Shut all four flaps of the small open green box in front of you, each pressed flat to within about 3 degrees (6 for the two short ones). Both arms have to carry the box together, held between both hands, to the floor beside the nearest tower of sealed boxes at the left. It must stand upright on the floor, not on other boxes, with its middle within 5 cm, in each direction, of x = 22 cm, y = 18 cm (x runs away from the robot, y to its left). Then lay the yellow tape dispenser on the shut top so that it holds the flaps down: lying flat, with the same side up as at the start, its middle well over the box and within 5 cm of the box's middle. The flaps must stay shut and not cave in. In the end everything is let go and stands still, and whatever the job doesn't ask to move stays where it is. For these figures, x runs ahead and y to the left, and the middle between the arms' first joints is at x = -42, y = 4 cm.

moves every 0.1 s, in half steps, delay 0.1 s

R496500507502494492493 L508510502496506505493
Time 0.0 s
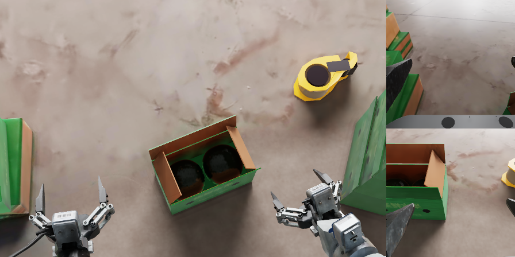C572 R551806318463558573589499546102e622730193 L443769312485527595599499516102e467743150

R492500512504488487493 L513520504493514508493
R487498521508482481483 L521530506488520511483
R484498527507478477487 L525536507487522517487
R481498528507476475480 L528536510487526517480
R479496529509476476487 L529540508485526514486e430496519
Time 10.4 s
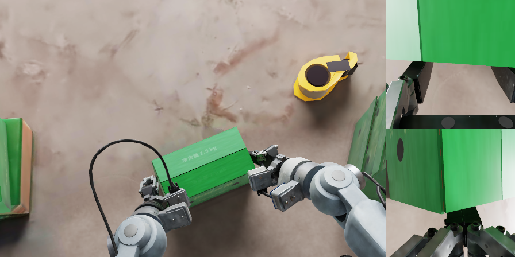C572 R532844343451574546470436571000e614756238 L481846321506586551536546419060e454763197

R451464481500496506500 L552462522
R445452482502494509500 L551450525506502495500
R443448481502494509500 L557440525506504493500
R444440484499494510500 L557428525507506492500
R439432482499492512500 L550422527509508490500
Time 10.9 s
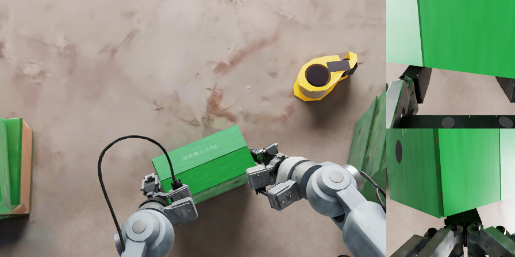C572 R533838344454575547470437571000e614756237 L481841322502587549538545419060e454763199

R413444491500488515500 L524436540509510490500e500502513
R391464501497488516500 L500454550507510492500e497502524
R377474507496488520500 L486466554507510492500
R374480502496488520500 L485474552505510491500
R387484494495486517500 L496480543505510491500
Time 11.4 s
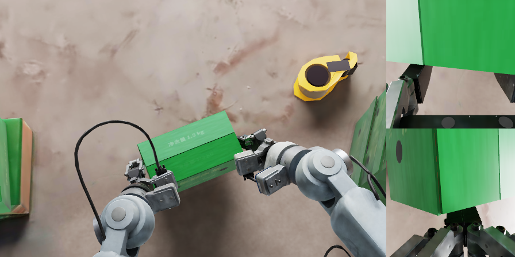C572 R521833351450573547473436571000e609759243 L469836330503586550535546419060e450763203

R387482494495486515500e465514542 L497478545505510491500
R382482498497486516500 L492478548505510491500
R384478497497488518500 L495478546505510491500
R384478497497488518500 L495478546505510491500
R384480499497488518500 L494480548505510491500
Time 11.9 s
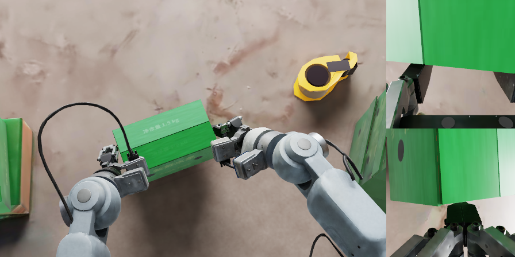C572 R508834357446572544474436572000e600762253 L456836337505587550533546417060e444761210

R384476497497486516500e466502551 L497478547505508491500
R385474500497486516500e469500555 L497478547505508489500e477488537
R385476501497486516500 L495480551505512489500e475486541
R388476498497488516500 L498478549507512492500
R385472500497488518500 L496480549505508491500
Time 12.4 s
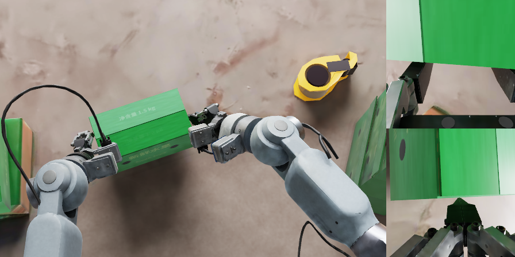C572 R493834364441569541475436573000e592762265 L441835345506587550531546417060e438758218

R382472503497488518500e457492554 L493482552505510491500
R385470501499488516500e463490556 L495478551507510492500
R387468502500488515500 L497480551505508491500
R386472504497488516500 L497482553505510489500
R399466495499488516500 L509480547507508492500
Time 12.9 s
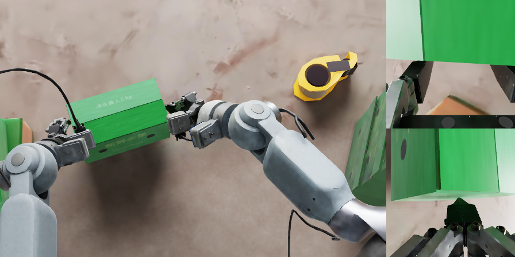C572 R479836371436567538477437574000e583760276 L427835352508587549529545415060e433754227

R407468491500490515500e470486537 L517486541507508492500
R407478491500490515500e469482543 L519492541505510491500
R420486489502488513500 L530500538505508491500
R436492485501490511500 L547510533507506492500
R454500478499492510500 L550518521507508492500
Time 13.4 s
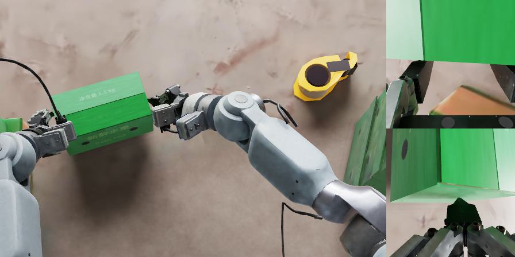C572 R473839374434565537478436574000e578757283 L420839356508587549528545415060e431751233

R458496479501492511500 L540512518507508492500
R467492486501492511500e501490519 L528508519505506491500
R475494493502494509500e505488524 L518508516504504493500
R491490502503494505500 L510502515506504493500
R501490504501496504500 L499500510506504495500
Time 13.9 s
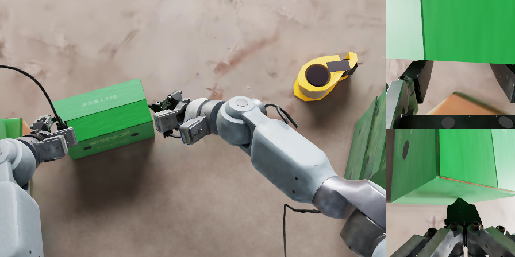C572 R473843372431564534478436574000e579756285 L419844355512586550527545415060e432751234

R515484513501498504514 L484488504
R533482516501500502506 L470480495
R533480514503504497515 L470464489
R519476506502506494510e535496502 L482454484
R506464500502506494529e531494501 L494442484
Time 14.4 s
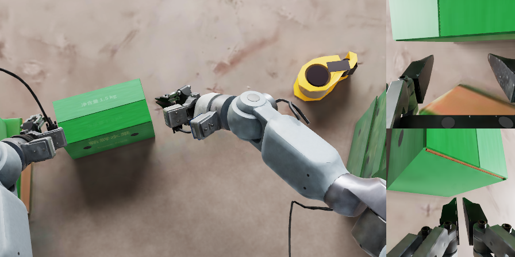C572 R478839375432564536479436574015e584755286 L415838354514585551527546416060e429750232

R510462501505506491523 L496436480
R508460500505506491536 L493430475
R507464498502506492525 L494430471
R506472502504504495515 L497450476
R506474500503504497523 L497452474
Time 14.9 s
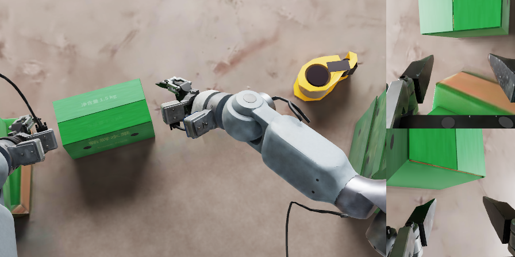C572 R480830375439567542478435573058e589755285 L414823348514585551527547416060e424749222

R510476501502506494520 L497448462
R508474502502506494513 L492446464
R506476502501504496518e512492510 L496454472
R506482502501504496515e514492510 L499462475e480486469
R505484504501502496510 L495470476e481486473
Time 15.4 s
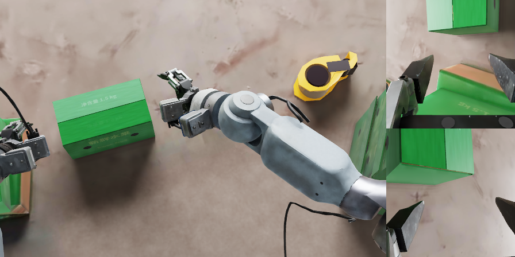C572 R482826376445570546479435573091e591754285 L413812341514585551527547416060e420747214

R502484501501500498500 L496478480
R505490504 L500486485
R503492503501502498509 L498488487
R503494503501502498509 L498488487
R502492501502502499506 L497488489
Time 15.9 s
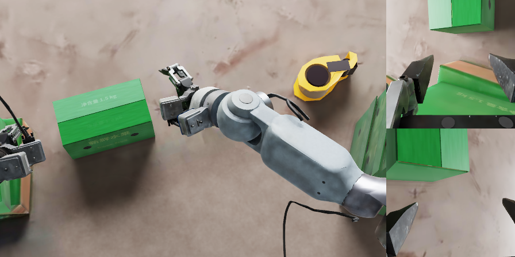C572 R482823376446570546479435573100e592754286 L413808338514585551527547416060e418745210

R504492501 L497486489
R502494501 L498486487
R506496502501500498500 L497488489
R506498502 L498494493
L497498495
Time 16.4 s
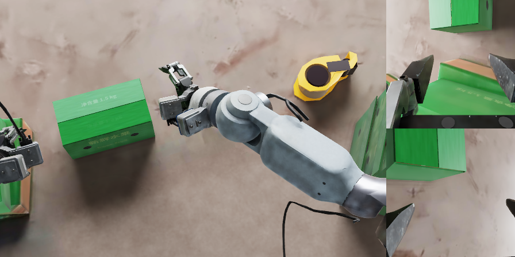C572 R483822376447570547479435573101e593754286 L413805336514585551527547416060e417744209

L497500495
L497500495
hold
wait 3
R507500506501502498500e498500501
R522502525500504492500e493500504
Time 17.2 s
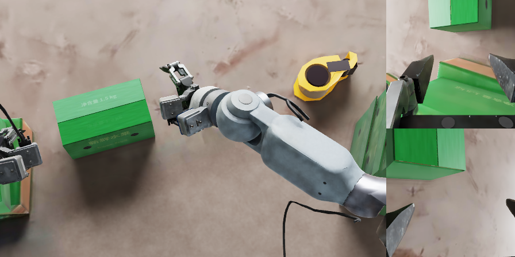C572 R484822376448571548478435573101e592753287 L413805336514585551527547416060e417744208

R542506550502506486500e485500508
R565508576504510480500e478498510
R592514585501514475500e473498513
R611516591500518471500e469498514
R631520587497520468500e466496517
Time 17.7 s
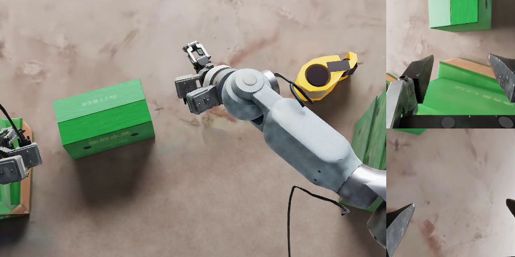C572 R503824394468578554471438573101e587753289 L412805336514585551527547416060e417744208

R646524572490522464500e463494518
R658526557486526463500e459492519
R657528534483528466500e459492517
R653532505479528467500e462492516
R642530484474528469500e461490518
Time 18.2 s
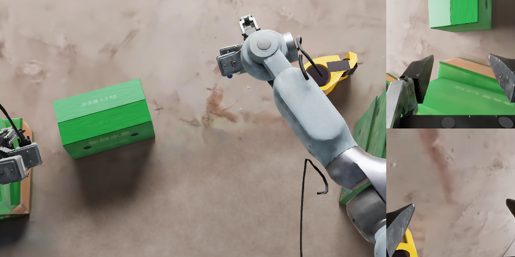C572 R544829406509588546470458586101e578751293 L412805336514585551527547416060e417744208

R624526468472526473500e461488518
R607522456474524476500e464490515
R584520448475520480500e469490512
R560516451477516485500e474492511
R541512460483512489500e481492509
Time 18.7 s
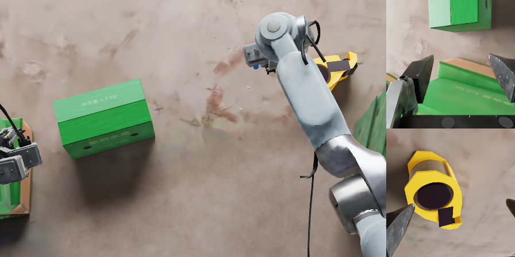C572 R571833397537590522482484597101e571749296 L412805336514585551527547416060e417744208

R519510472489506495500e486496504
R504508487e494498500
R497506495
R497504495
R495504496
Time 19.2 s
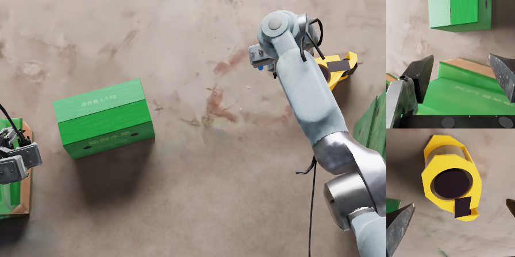C572 R574833394540590517484489598101e569748297 L412805336514585551527547416060e417744208

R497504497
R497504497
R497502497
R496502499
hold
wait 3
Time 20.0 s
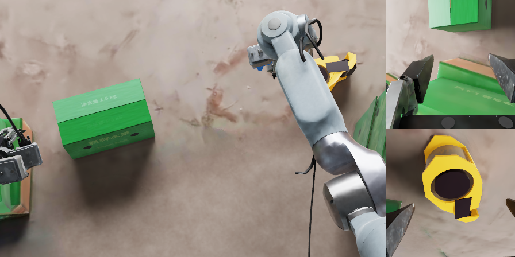C572 R573834393540590516484489598101e569748297 L412805336514585551527547416060e417744208

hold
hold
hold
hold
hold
